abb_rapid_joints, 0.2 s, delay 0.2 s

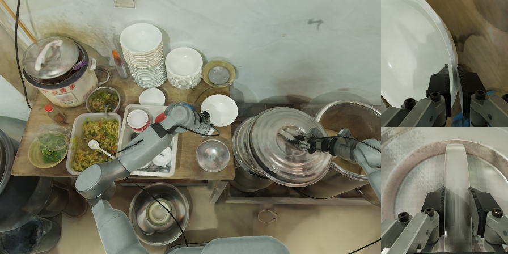R joints -122 0 79 95 59 -22 -45, 491 -360 103, 47 52 -72, 74 -68 -1, 24. L joints -6 -59 38 -89 19 7 66, 602 -7 74, 39 -38 -84, -60 59 -54, 7. Camera 103 88 1095, 42 -1 -91, -3 -100 0
T_ROB_R: MoveAbsJ [-121.8,-0.1,79.0,95.4,59.2,-22.1,-45.3], vmax, fine, tool0;
T_ROB_R: g_MoveTo 24.0;
T_ROB_L: MoveAbsJ [-6.1,-59.5,38.3,-88.7,19.3,7.1,66.2], vmax, fine, tool0;
T_ROB_L: g_MoveTo 7.2;

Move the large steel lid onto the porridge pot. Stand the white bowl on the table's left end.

T_ROB_R: MoveAbsJ [-120.2,0.7,80.7,95.9,58.6,-23.9,-46.9], vmax, fine, tool0;
T_ROB_R: g_MoveTo 0.0;
T_ROB_L: MoveAbsJ [-8.0,-57.7,36.7,-91.8,17.5,8.0,68.9], vmax, fine, tool0;
T_ROB_L: g_MoveTo 0.0;
